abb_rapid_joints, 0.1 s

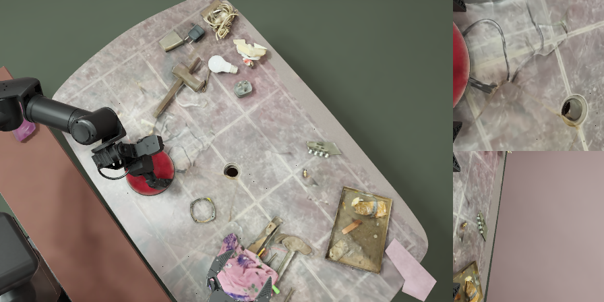R joints 3 -10 -33 -148 -8 67 43, 485 -333 260, 92 28 -26, 29 -96 -1, 108. L joints -50 42 -60 -110 110 50 63, 464 59 40, 44 -19 -88, -39 -92 0, 108. Camera 417 -301 1476, 15 19 -97, 79 -61 0
T_ROB_R: MoveAbsJ [3.2,-10.0,-33.2,-148.4,-7.9,67.3,43.1], vmax, fine, tool0;
T_ROB_R: g_MoveTo 107.8;
T_ROB_L: MoveAbsJ [-49.8,42.5,-59.7,-110.3,110.4,50.3,62.9], vmax, fine, tool0;
T_ROB_L: g_MoveTo 107.8;

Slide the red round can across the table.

T_ROB_L: MoveAbsJ [-47.6,46.1,-59.4,-115.4,113.8,49.9,65.7], vmax, fine, tool0;
